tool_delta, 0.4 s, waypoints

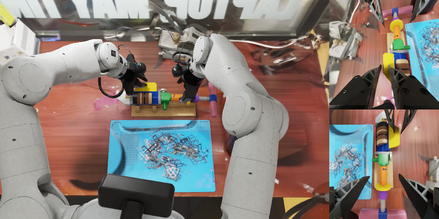R 57 987 528, -33 94 -1, 0 1 100, 80. L -73 992 569, 48 86 16, 1 18 -98, 22. Camera 1121, 0 91 42, 100 0 0

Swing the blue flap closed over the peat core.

R500500501500499500501 L495493512500501500499
